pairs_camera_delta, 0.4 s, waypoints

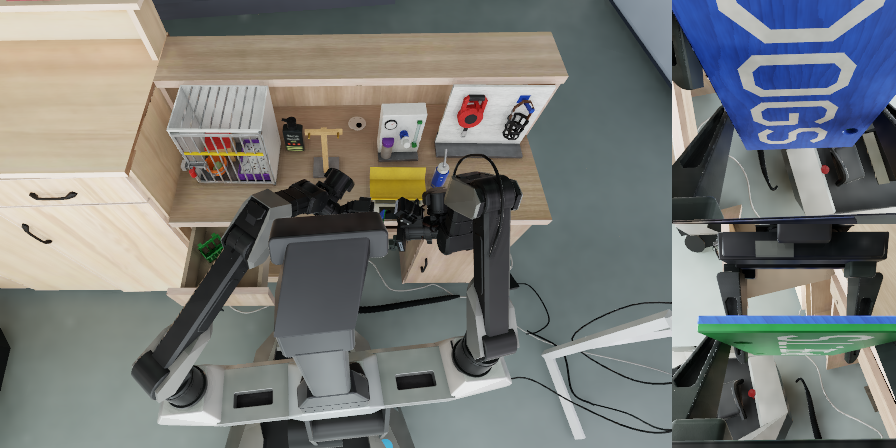R 98 15 944, -94 3 34, 18 -81 56, 80. L 79 40 985, 72 50 48, -18 80 -56, 80. Camera 997, -2 -46 -89

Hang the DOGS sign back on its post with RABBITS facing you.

R: position x=+0 y=+0 z=+0 rotation rx=+0.0 ry=-0.1 rz=+0.1 grip=-41 | L: position x=+0 y=-2 z=-1 rotation rx=+0.2 ry=+0.2 rz=-0.2 grip=-35
